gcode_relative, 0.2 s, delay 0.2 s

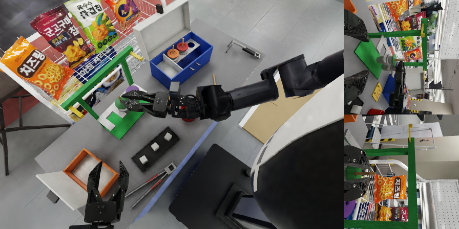R 535 64 147, 88 47 0, 47 -88 -1, 19. L 408 252 135, 65 -74 -17, -75 -66 0, 61. Camera 197 207 704, 26 -33 -91, -79 -62 0

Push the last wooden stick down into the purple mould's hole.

T1 G91 G1 X-13.8 Y-19.2 Z-1.8 A-5.3 B1.2 C3.7 S34.2
T2 G91 G1 X0.0 Y0.0 Z0.0 A0.0 B0.0 C0.0 S59.8
